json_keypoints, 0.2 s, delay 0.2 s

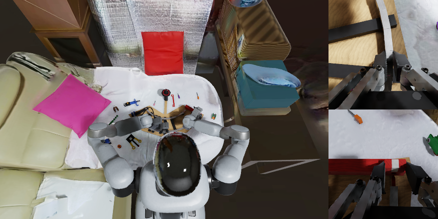R 581 -276 75, 56 -43 -71, -60 -80 1, 32. L 427 -3 58, 1 -57 -82, -100 -3 1, 13. Camera -80 34 1396, 47 -1 -88, -2 -100 -1
{"right": {"points": [514.1, -224.6, 160.5, 597.0, -255.3, 75.3, 565.6, -296.8, 75.6]}, "left": {"points": [425.6, 65.2, 156.2, 410.5, -3.8, 57.8, 443.1, -2.9, 57.5]}}

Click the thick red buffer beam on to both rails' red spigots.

{"right": {"points": [511.6, -222.1, 161.7, 584.4, -265.4, 76.1, 572.3, -281.3, 76.2]}, "left": {"points": [425.3, 65.0, 156.2, 416.7, -3.8, 57.8, 436.7, -3.2, 57.6]}}
